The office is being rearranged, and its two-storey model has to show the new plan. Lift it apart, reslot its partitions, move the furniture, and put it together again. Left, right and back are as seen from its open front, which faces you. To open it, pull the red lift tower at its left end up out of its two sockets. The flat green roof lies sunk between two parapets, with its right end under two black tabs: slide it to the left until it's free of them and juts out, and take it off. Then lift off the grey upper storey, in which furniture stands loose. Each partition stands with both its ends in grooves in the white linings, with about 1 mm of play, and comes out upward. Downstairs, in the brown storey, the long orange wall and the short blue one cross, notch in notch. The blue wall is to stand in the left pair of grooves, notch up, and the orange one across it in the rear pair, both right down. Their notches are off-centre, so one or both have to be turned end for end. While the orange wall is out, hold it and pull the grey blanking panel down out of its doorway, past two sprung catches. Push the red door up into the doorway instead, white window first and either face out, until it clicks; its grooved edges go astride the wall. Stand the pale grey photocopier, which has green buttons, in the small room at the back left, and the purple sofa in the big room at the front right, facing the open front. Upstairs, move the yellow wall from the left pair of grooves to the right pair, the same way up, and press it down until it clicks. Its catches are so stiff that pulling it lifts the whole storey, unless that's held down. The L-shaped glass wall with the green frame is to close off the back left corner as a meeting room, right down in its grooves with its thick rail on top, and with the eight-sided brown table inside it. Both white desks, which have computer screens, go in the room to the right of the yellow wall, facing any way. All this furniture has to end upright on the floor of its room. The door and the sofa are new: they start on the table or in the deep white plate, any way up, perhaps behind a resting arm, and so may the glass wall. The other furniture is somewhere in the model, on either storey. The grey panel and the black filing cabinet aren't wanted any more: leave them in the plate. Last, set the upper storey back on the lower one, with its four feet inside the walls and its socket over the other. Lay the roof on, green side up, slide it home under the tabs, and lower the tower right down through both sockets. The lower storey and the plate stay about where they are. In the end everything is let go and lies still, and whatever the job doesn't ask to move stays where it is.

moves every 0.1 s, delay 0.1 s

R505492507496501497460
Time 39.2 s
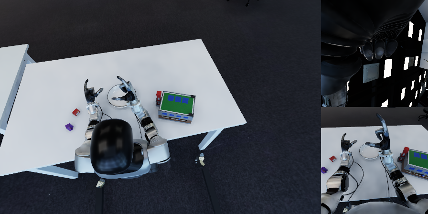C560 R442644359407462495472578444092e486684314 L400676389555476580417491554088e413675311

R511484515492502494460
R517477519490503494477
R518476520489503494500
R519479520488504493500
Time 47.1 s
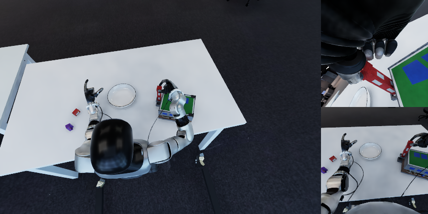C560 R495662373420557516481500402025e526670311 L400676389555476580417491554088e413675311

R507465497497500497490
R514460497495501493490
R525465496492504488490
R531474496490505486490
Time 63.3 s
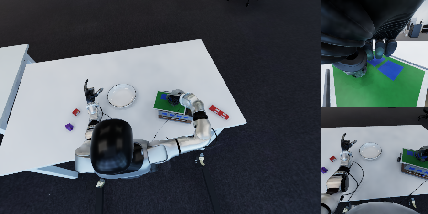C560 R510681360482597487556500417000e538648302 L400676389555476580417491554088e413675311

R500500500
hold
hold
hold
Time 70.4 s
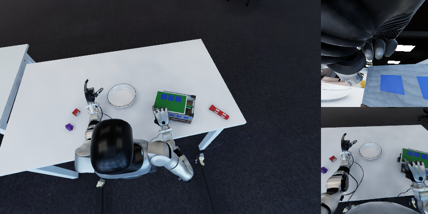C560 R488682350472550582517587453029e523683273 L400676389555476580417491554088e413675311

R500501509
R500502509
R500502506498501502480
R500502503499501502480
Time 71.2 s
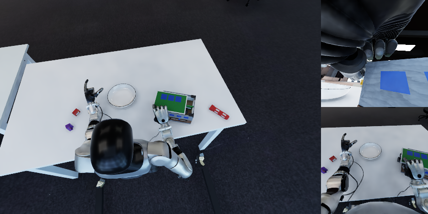C560 R488683353472551581517586452012e522684275 L400676389555476580417491554088e413675311

hold
hold
hold
hold
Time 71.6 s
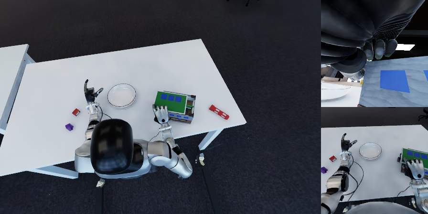C560 R488683353471551581516586452012e522684275 L400676389555476580417491554088e413675311

hold
R501495501
R501492501
R501489502
R501486502501501501500
R501486502
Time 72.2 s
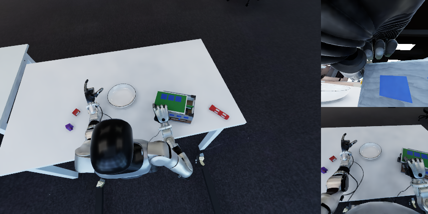C560 R488681354471551581516586451012e523684276 L400676389555476580417491554088e413675311

R501487502
R502487502
R502487502
R502486503501501500489
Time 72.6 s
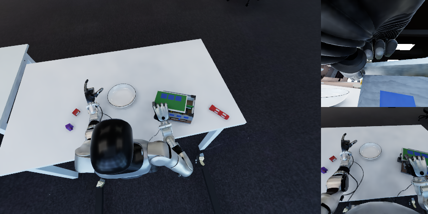C560 R488678354471552581516586451012e523684277 L400676389555476580417491554088e413675311

R502484504501501500489
R501489503
R502492502
R502495501
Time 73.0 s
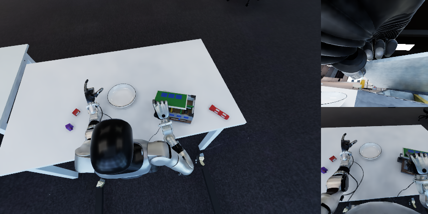C560 R488674355471551581515586451007e524684278 L400676389555476580417491554088e413675311

R502495501
R501495501
R501496501
R501497500
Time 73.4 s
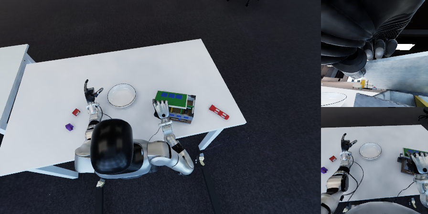C560 R488673356471552581515586451007e524683279 L400676389555476580417491554088e413675311

R501497500
R501497500
R501498500
hold
hold
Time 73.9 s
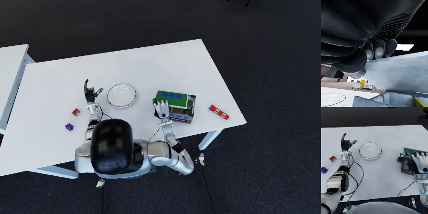C560 R489673356471551581515586451007e525683279 L400676389555476580417491554088e413675311

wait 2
R500490500
R500480500
R502473501
R503473502
R515481511498503502498
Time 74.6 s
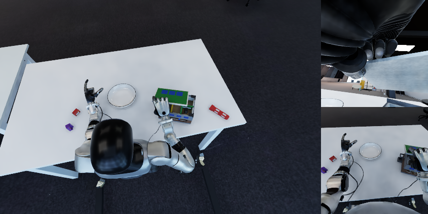C560 R489665356471551581516586452007e526682282 L400676389555476580417491554088e413675311

R526487519497505504498
R529494521496506504498
R532499521495506504498
R534501522495506504498
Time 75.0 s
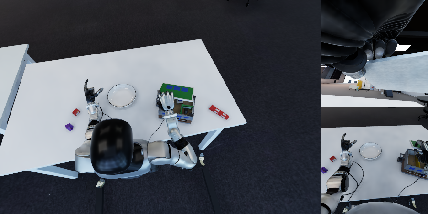C560 R497661362474552581510585449007e529680286 L400676389555476580417491554088e413675311

R534501521495506503498
R535501520495507504498
R537501520495507504498e502497509
R536502519495507504498
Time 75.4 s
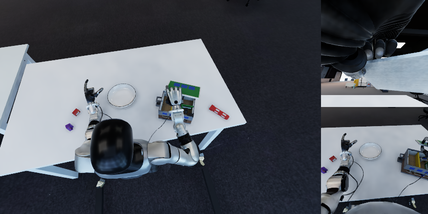C560 R506661368477555580504583444007e530677288 L400676389555476580417491554088e413675311

R538503518495507504498
R539505517495508504498
R537504515495508504498
R538505514495508505498
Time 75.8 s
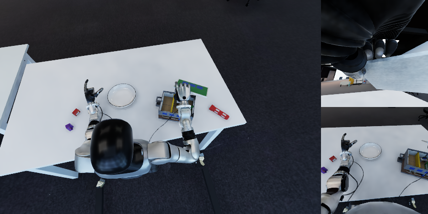C560 R518662374481559579495579439007e531676291 L400676389555476580417491554088e413675311

R541505514495508505498
R539506512495508505498
R540507510495508505498
R541508508495509505498
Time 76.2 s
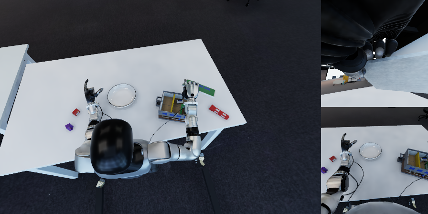C560 R530664378484563576486575435007e532674294 L400676389555476580417491554088e413675311

R539508507496508505498
R539510505496508505498
R540512503495509506498
R538511502495508505498
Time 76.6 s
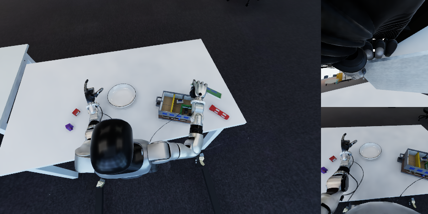C560 R542668380488567574476570433007e533671297 L400676389555476580417491554088e413675311

R537513499495508505498
R536515497495508505498
R533516496495508505498
R523510498497505504498
